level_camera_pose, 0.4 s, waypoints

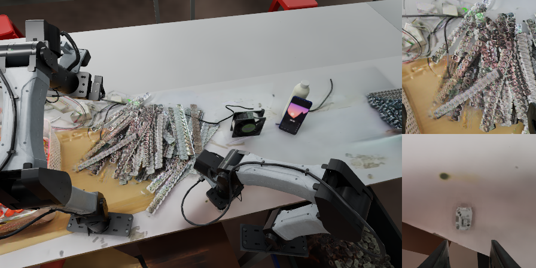R 91 782 282, -1 100 0, 74 1 67, 34. L -319 519 501, 4 87 49, 100 0 -9, 98. Camera 842, 2 82 57, 100 -3 0
R523695320499600500574501567034 L420630375504587549600500491098

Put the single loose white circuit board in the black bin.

R523708318500600499580501560033
